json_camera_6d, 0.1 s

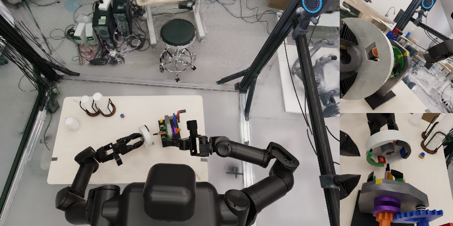R 6 160 1133, -68 1 74, 73 -9 67, 29. L -174 154 1216, 88 -36 30, 16 84 52, 42. Camera 1288, -1 -38 -93
{"right": {"position": [0.006, 0.160, 1.133], "rotation": [-0.078, -0.995, -0.054, 0.732, -0.094, 0.674], "gripper": 0.029}, "left": {"position": [-0.174, 0.154, 1.216], "rotation": [0.441, 0.412, -0.797, 0.160, 0.838, 0.521], "gripper": 0.042}}

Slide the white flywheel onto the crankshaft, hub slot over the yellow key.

{"right": {"position": [0.009, 0.161, 1.136], "rotation": [-0.076, -0.996, -0.047, 0.738, -0.088, 0.669], "gripper": 0.029}, "left": {"position": [-0.173, 0.145, 1.222], "rotation": [0.366, 0.550, -0.751, 0.115, 0.774, 0.622], "gripper": 0.000}}
